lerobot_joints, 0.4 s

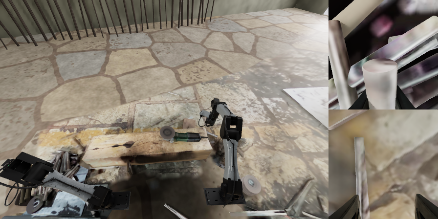R joints -8 156 131 -60 -4 -66, 527 -376 81, 10 5 -99, 84 -53 6, 54. L joints 72 141 100 -40 2 -6, 155 769 72, 8 13 -99, 97 -22 5, 21. Camera -102 43 1002, 65 -4 -76, -4 -100 2
{"right_j1.pos": -8.2, "right_j2.pos": 156.2, "right_j3.pos": 131.4, "right_j4.pos": -60.2, "right_j5.pos": -3.6, "right_j6.pos": -66.0, "right_grip.pos": 55, "left_j1.pos": 72.2, "left_j2.pos": 141.2, "left_j3.pos": 99.8, "left_j4.pos": -40.1, "left_j5.pos": 1.9, "left_j6.pos": -5.7, "left_grip.pos": 22}

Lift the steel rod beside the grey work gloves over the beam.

{"right_j1.pos": -8.1, "right_j2.pos": 157.8, "right_j3.pos": 130.5, "right_j4.pos": -63.6, "right_j5.pos": -3.4, "right_j6.pos": -65.6, "right_grip.pos": 56, "left_j1.pos": 72.5, "left_j2.pos": 142.5, "left_j3.pos": 99.7, "left_j4.pos": -40.2, "left_j5.pos": 0.5, "left_j6.pos": -6.5, "left_grip.pos": 0}
